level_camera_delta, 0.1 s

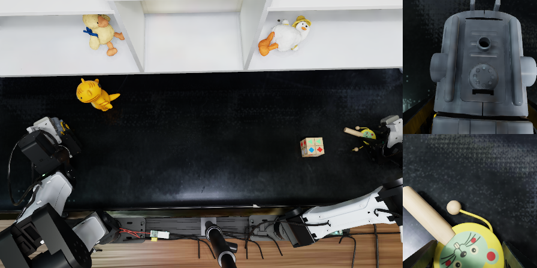R 532 866 214, -28 73 62, 92 2 39, 49. L -415 853 206, -34 71 62, 87 -1 49, 60. Camera 880, 1 97 25, 100 -1 0

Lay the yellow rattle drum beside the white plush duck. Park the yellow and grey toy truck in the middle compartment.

R499471499499500500473 L499467501500500500473
